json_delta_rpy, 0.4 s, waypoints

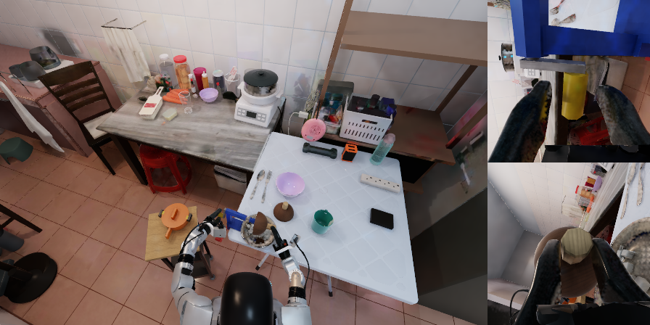R 344 -98 116, 88 43 22, 30 -13 -95, 25. L 420 142 80, 83 -44 -34, -34 10 -94, 41. Camera -66 -7 1034, 65 4 -76, 4 -100 -2

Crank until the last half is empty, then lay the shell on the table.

{"right": {"position": {"x": -7.5, "y": -29.1, "z": 19.6}, "rotation": {"roll": -14.0, "pitch": 4.3, "yaw": -0.7}, "grip": 0.00}, "left": {"position": {"x": -50.5, "y": 8.2, "z": 30.9}, "rotation": {"roll": -9.5, "pitch": 7.7, "yaw": -3.1}, "grip": 0.64}}
